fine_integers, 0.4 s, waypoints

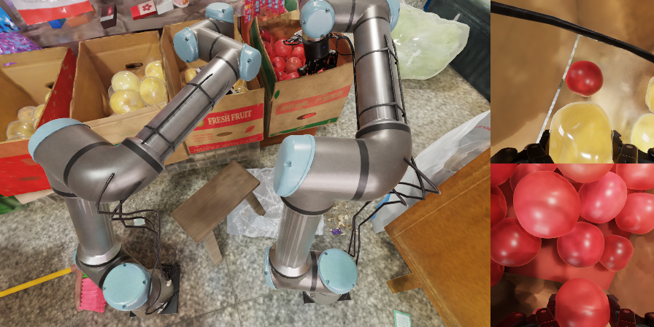R 560 -328 187, -18 -26 -95, 42 -89 16, 56. L 544 -4 123, -17 3 -98, 86 50 -14, 65. Camera -107 -39 795, 52 -2 -85, -7 -100 -2
55997,-32829,18677,28407,6037,-3457,5576,54391,-415,12315,-14989,-25739,956,6499

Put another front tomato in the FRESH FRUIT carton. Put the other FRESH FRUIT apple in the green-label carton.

55131,-25066,26707,29964,5234,-2302,5545,53773,6259,23465,-21872,-22341,2093,2479
